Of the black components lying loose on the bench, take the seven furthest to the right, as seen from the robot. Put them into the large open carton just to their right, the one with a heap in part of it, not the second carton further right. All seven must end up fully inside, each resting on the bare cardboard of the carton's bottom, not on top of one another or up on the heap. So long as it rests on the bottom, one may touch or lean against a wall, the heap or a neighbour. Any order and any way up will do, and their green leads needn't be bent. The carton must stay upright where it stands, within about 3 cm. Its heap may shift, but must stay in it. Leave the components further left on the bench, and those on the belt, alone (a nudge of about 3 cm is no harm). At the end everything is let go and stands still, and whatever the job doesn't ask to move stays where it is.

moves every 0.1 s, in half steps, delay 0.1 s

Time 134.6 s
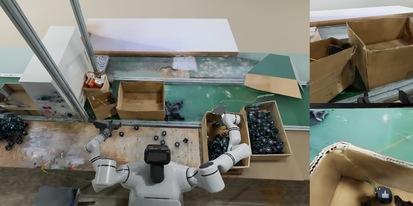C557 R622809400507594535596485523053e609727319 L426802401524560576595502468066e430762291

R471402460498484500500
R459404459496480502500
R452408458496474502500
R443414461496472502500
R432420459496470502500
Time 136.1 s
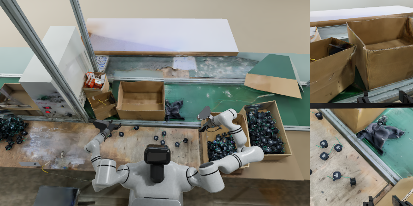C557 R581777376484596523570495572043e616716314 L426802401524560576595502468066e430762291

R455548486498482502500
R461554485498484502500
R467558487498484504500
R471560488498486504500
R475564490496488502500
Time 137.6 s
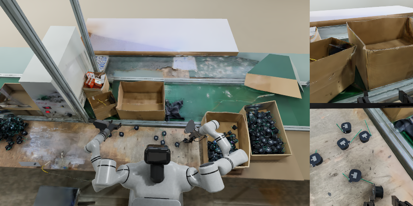C557 R563813371476596513549500587041e606737313 L426802401524560576595502468066e430762291

R496514502
R496516502
R496516502
R498512502
R498504502
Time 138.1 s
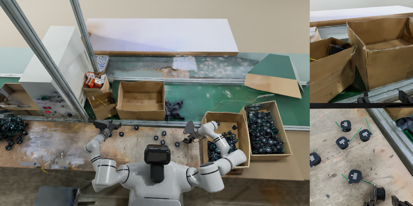C557 R562817371476596513549500587041e605739312 L426802401524560576595502468066e430762291

hold
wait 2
R496518504500504500500
R495536506500510502500
R490544505500508502500
R490542505
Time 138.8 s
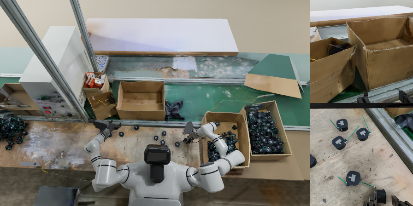C557 R562822372476596514552500585041e603741312 L426802401524560576595502468066e430762291

R490532505
R492524505
R494512504502500500460
R496504502500500500460
R498500502500500500473
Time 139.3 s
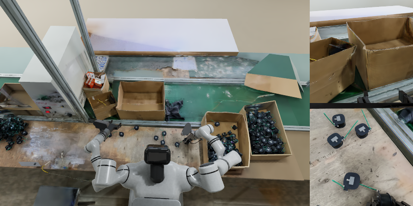C557 R560828373476596515553500585025e600744312 L426802401524560576595502468066e430762291

R500500500500500500477
R498498500500500500477
R500498500500500500477
R504488498
R506476498
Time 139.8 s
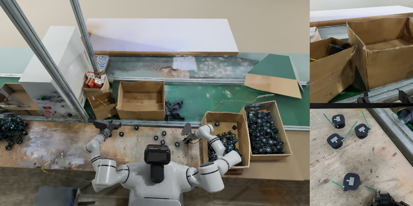C557 R560828372476596515553500585023e601744312 L426802401524560576595502468066e430762291

R510464497
R514460495
R512474495
R508492497
hold
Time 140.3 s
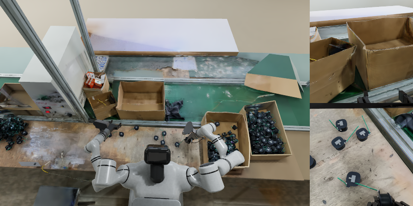C557 R562821371476596515553500585023e604741312 L426802401524560576595502468066e430762291

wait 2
R508472497
R514448495
R524416500502504500490
R530398502502508498490
R537388509504514498490
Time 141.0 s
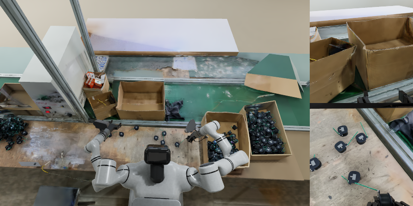C557 R564809371476596515555500583023e608736312 L426802401524560576595502468066e430762291

R539388511504520498490
R550392518504526498490
R556398523506528496490
R572416526506532496490
R580430525506532498490
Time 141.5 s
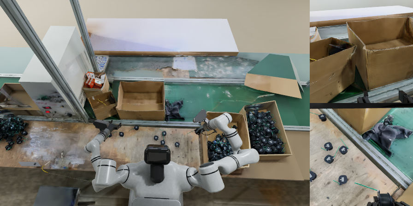C557 R576782375482595523572497569023e614723313 L426802401524560576595502468066e430762291

R582458519504528498490e511480489
R576480516502524498490e507492487
R571498512502524498490
R571504514504524498490
R572512516504526498490
